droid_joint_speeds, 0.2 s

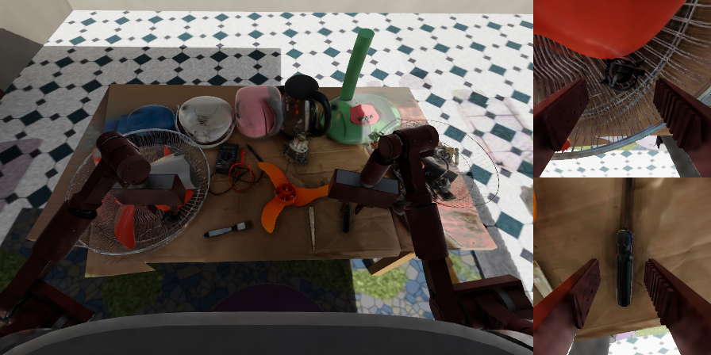R joints 126 -82 -104 -93 16 121 29, 430 -247 52, 0 0 -100, -23 -97 0, 37. L joints 56 78 -53 -103 -29 118 -44, 413 302 76, -1 0 -100, 0 -100 0, 54. Base. Head 0 58. Camera 103 1 754, 53 0 -85, 0 -100 0

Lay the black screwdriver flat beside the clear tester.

[0.00, 0.00, 0.00, 0.00, -0.01, 0.00, 0.00, 0.59, 0.00, 0.00, 0.00, 0.00, 0.00, 0.00, 0.00, 0.41, 0.000, 0.000, 0.00, 0.00, 0.00]
